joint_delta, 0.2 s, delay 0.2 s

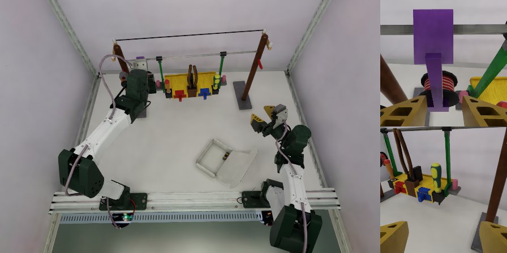R joints -18 45 19 25 -50 0, 288 -267 244, 85 52 -1, 52 -85 0, 61. L joints -22 83 73 -13 -24 -10, 440 198 299, 93 5 -36, 6 -100 0, 31. Camera -172 10 950, 50 0 -87, -1 -100 -1

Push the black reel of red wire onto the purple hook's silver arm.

R500500500500500500499 L446383408454446472502
